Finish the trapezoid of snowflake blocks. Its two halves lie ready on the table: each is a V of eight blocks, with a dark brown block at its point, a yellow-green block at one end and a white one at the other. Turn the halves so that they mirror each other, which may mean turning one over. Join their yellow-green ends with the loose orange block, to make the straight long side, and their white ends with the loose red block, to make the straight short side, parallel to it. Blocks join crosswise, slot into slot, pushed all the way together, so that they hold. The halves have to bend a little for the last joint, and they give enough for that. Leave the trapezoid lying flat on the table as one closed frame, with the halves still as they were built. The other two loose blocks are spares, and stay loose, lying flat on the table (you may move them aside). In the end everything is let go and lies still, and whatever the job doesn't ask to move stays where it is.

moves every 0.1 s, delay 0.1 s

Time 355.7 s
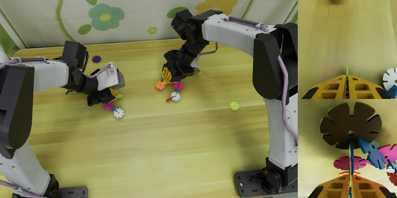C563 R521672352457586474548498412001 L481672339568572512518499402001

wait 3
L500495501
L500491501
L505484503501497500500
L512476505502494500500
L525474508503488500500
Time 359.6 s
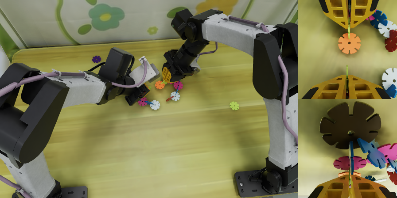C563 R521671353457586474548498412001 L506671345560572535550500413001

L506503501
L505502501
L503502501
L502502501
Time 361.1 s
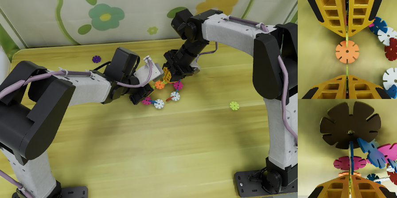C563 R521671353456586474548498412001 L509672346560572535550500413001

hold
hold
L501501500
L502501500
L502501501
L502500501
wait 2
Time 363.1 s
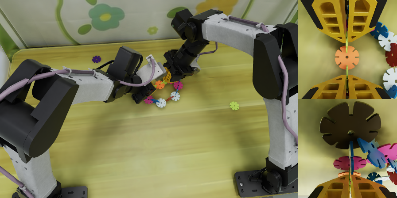C563 R521671353456586474548498412001 L511672347560572535550500413001

L503500502
L505500503
L506499503
L505498503
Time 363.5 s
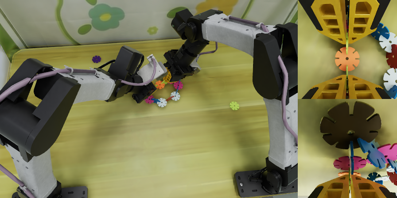C563 R521672353457587475548498412001 L512672348559573534550500414001

L504498502
L503498501
L503498501
L503498501
L503498501
L502498501
L502498500
L502498500
L502498500
L502498500
L501498500
L501498500
L501498500
L501498500
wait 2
L502499501
L503499501
L503499501
L504499502
L503499501
L503499501
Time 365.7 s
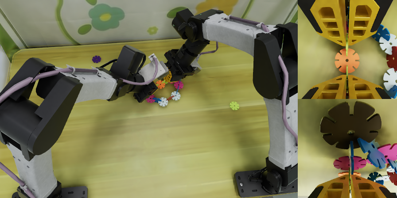C563 R521672353457587475547498412001 L512672348559573535550500414001

L503499501
L503499501
L503499501
L502499501
R499500498 L502499500
R499499498
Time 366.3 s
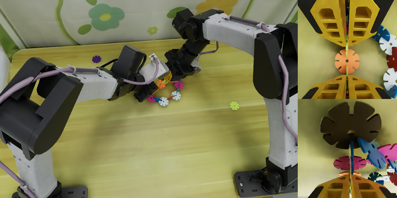C563 R522672353457587475547498412001 L513672349559573535550500414001

R499500498
R499500498
R499500498
R499500498
R499499499
R499500499500499501516 L501499500500501500514
R499500499500499501516 L501499500500501500513
R501499500500499500516 L499497499500500500513
R510500506502501496506 L490503496498499502500
R515493510503501495500 L487496496497497503509
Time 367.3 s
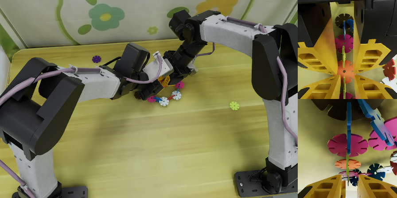C563 R518670350453583471549498413021 L516669349562570535548501412016

R517485511504502495500 L486487495497496503507
R527475513505501496500 L488476496499491502514
R537468515507502496500 L492466500502486500511
R547468517508502497500 L494471501503481501515
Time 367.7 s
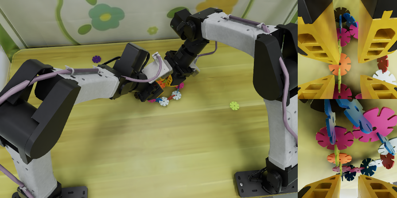C563 R521665349454583468549494413021 L516666347560572534551499414033

R552473516508501497500 L492483500501478502510
R553483510506500496500 L488493500499477503505
R554491505505499495500 L486496500499473503511
R556494501504499494500 L485496500499471503511
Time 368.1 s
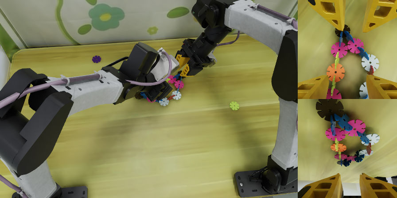C563 R533656352451583473548499412021 L519661346555571543563498423048

R547497501503499494500 L484497500500475503505
R540498502503499494500 L482497501500472504511
R535501501503498493500 L482497501500470504511
R530503500502499493500 L485495501501467503515
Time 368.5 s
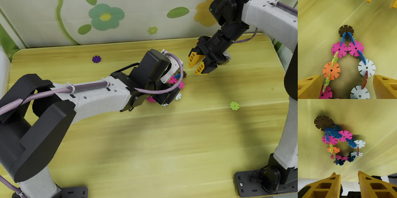C563 R541653352450583473548501412021 L521661343544574552578498437063

R526504501502500493500 L487491505503465502511
R522505500502500492500 L486493506503464502516
R521506499501500492500 L485499506502463503511
R521506500501500492500 L484507505502463504514
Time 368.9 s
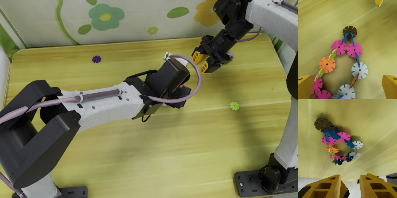C563 R543652352450583474549502413021 L524657341529573561591497460083

R521506500501500492500 L483510505502463504509
R518506501502501493500 L483509505503463503506
R513505501501500494500 L484507506504463503500
R507503501501500496500 L486508505505463502500
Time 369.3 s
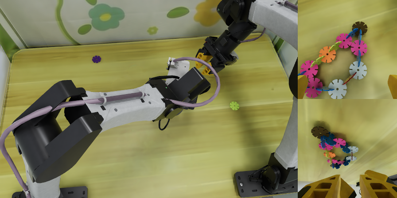C563 R547653351454585474548500412021 L525661340508576564599500488093

R503502502 L487508505506464502500
R501501502 L487509504507466502500
L487507505507469502500
L487506506508473502500
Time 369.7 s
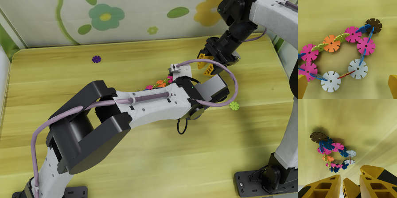C563 R548654351456586475549499413021 L526664338487577563598502517093

L487505507508476501500
L487505506507479502500
L487505505506481503500
L487505505506483504500
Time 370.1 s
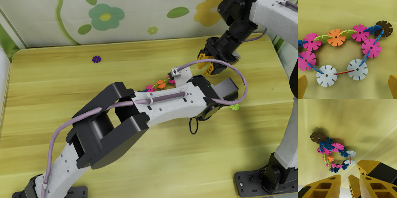C563 R548654351456586475549499413021 L527666338477576560593500536093

L487504504506486505500
L486503505506490505500
L485501506505493505500
L484500507505496506500
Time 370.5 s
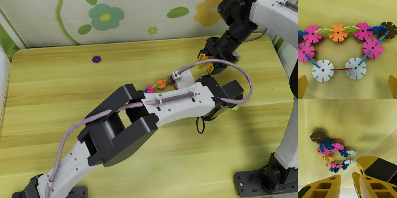C563 R548654351456586475549499413021 L528667337473576559589497545093

L483500506504497507500
L482501506504498508500
L484501506503498508500
L487503504502499506500
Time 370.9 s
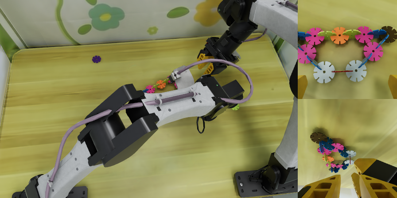C563 R548654351456586475549499413021 L527666338470574560589498546093

L491504502501499504500
L494503501
L495502500
L497502500
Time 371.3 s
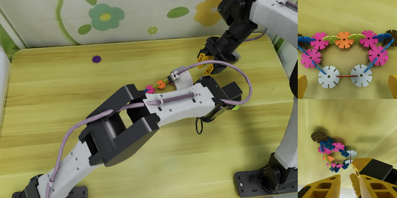C563 R548653352456586475549499413021 L525666338467572561588500547093

L498502500
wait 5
L500502500
L499504500499499500500
L498508501498498499500
L498512501498498498500
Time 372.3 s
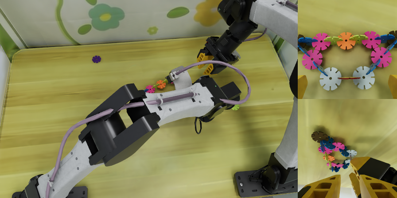C563 R548653352456586475549499413021 L524668338466572561588501548093

L499517501499498498500
L501521499
L502521498
L502517498
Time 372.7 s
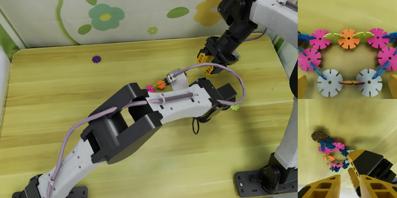C563 R548653352456586475549499413021 L523673339465572560587502549093

L503509498
L503504499
L503502499499500498494
L503501499499500498494
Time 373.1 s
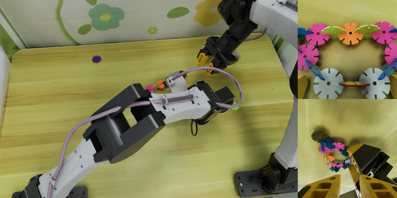C563 R548653352456586475549499413021 L522675339464572559587502550091

L504501499
L504501499
L503500499
L503500500
